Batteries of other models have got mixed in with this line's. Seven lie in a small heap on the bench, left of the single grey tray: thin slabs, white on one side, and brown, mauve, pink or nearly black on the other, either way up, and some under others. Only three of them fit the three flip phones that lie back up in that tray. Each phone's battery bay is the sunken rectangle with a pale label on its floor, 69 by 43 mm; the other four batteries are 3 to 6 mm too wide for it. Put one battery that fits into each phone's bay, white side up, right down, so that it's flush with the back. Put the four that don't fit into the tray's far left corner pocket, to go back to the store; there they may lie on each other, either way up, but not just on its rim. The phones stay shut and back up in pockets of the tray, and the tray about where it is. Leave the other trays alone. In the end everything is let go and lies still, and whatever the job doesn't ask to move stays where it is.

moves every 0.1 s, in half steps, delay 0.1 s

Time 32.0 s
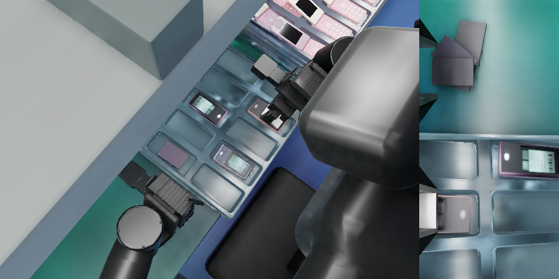C572 R541730342475596509560508580041e635662352 L476724269491599488561515578057e463640199

R500508500
R502506503
R502504503
R502504503
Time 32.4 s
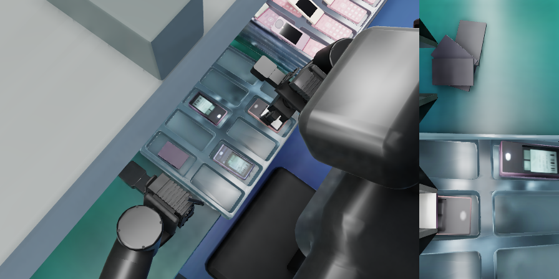C572 R541731342474596509560509580041e635662353 L476724269491599488561515578057e463640199

R502504503
R504504502
R504504502503500500500
R503502500504502499500
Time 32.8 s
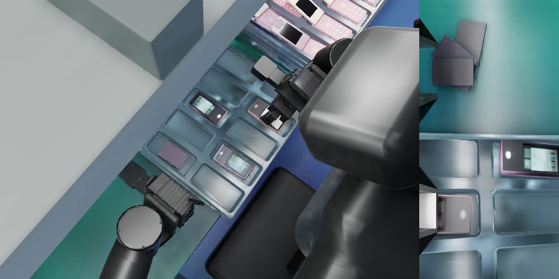C572 R542731342475596510560508580041e635662353 L476724269491599488561515578057e463640199

R500502497505502496500
R499500496
R497500500503500498500
R500500500505502496500
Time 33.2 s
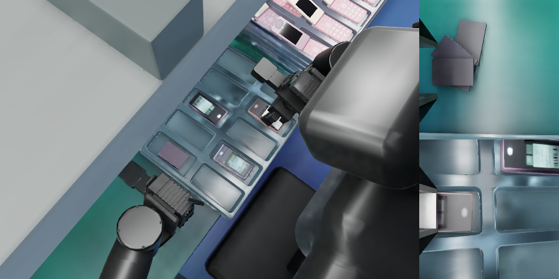C572 R542732342477596513561504579041e634663352 L476724269491599488561515578057e463640199

hold
R500500497
hold
hold
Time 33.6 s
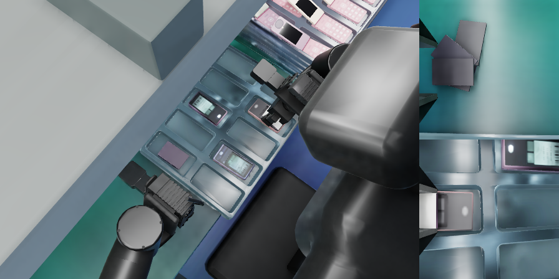C572 R543732342478597514562502579041e634663351 L476724269491599488561515578057e463640199

R502500499
R502500499502500499514
R500500500502500499510
R499500498500500500507
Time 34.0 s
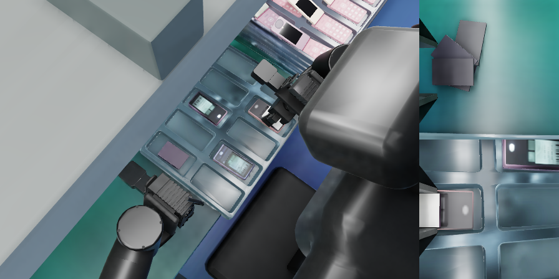C572 R543732342479597515562502579046e634663351 L476724269491599488561515578057e463640199

hold
hold
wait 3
R500490500
R500480500
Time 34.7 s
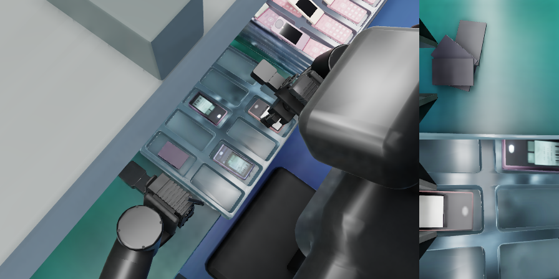C572 R543731342479597515562502579050e634663351 L476724269491599488561515578057e463640199

R498484501e500492513
R500494503e500492513
hold
hold
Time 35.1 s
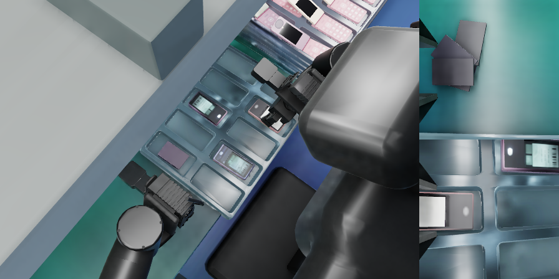C572 R543729342479597515562502578050e634662352 L476724269491599488561515578057e463640199

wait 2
R498480501 L500510500498502501500
R498462501 L499518498
R484440512486496505500 L503526498498502501500
R473428518470494510500 L503530498497502502500
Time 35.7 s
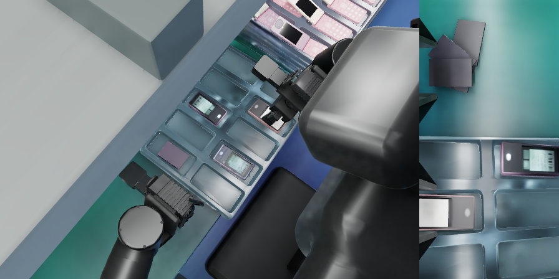C572 R543724341478597511561505579050e634661355 L475726269489599488561516577057e463641200

R460422537461494514508 L505532496497502502500
R455426541452494516508e479444573 L503532498498502504500e495502516
R451436549451494514506e469456563 L503528498e494498515
R453446547451494514500 L497520500
